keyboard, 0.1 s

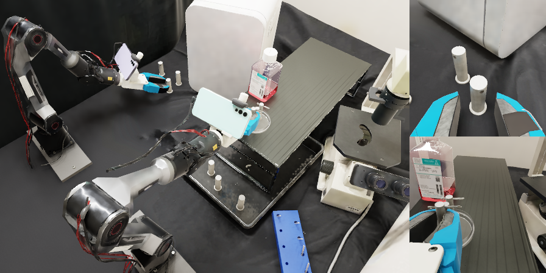R 139 684 619, 64 28 71, 74 0 -67, 11. L -159 859 939, 79 50 36, 42 -1 -91, 38. Camera 904, 0 79 62, 100 0 0

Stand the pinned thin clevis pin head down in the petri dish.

R> f2 x11 L> d2 f1 w1
